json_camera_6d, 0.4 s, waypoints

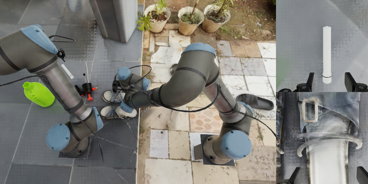R -65 27 1203, 3 42 91, 1 -91 42, 87. L -572 -217 1214, 4 43 90, 76 -60 25, 51. Camera 1269, -3 -42 -91
{"right": {"position": [-0.065, 0.027, 1.203], "rotation": [-0.999, 0.004, 0.036, 0.011, -0.906, 0.424], "gripper": 0.087}, "left": {"position": [-0.572, -0.217, 1.214], "rotation": [-0.651, -0.673, 0.350, 0.757, -0.604, 0.248], "gripper": 0.051}}

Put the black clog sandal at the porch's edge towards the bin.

{"right": {"position": [-0.050, -0.014, 1.136], "rotation": [-0.983, -0.149, 0.107, 0.180, -0.894, 0.411], "gripper": 0.048}, "left": {"position": [-0.572, -0.217, 1.214], "rotation": [-0.652, -0.673, 0.350, 0.757, -0.604, 0.248], "gripper": 0.051}}
